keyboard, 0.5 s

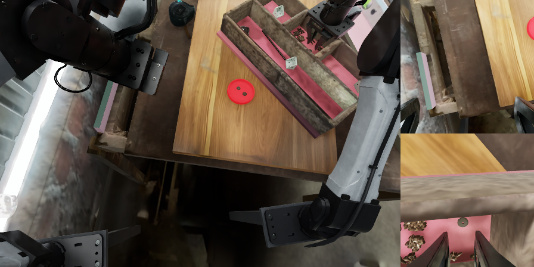R 362 526 460, 6 100 -3, 61 -6 -79, 25. L -94 358 244, 14 89 43, 94 2 -33, 91. Camera 598, 6 95 32, 100 -6 0

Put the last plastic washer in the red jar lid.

R> d1 f11 s3 x1
